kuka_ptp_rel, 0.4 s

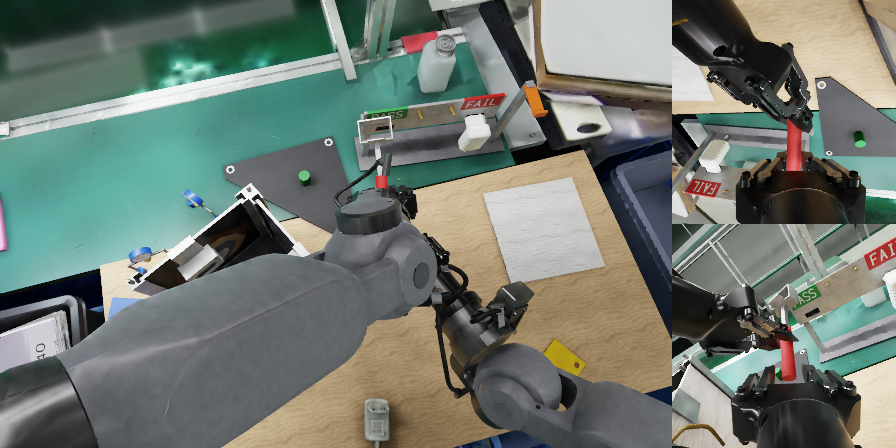R joints -144 -54 88 109 126 24 15, 578 93 131, 68 67 -30, 48 -71 -52, 35. L joints 105 74 -64 -99 -9 5 37, 617 104 146, 58 2 -81, -30 93 -19, 18. Camera 363 114 768, 28 7 -96, 23 -97 0

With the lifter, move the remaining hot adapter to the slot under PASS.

R: PTP_REL {A1 2.07, A2 4.69, A3 -1.23, A4 5.22, A5 -1.28, A6 -0.15, A7 0.68}
R: GRIP(35.8)
L: PTP_REL {A1 0.04, A2 0.08, A3 -0.02, A4 0.08, A5 -0.01, A6 0.00, A7 0.01}
L: GRIP(0.0)
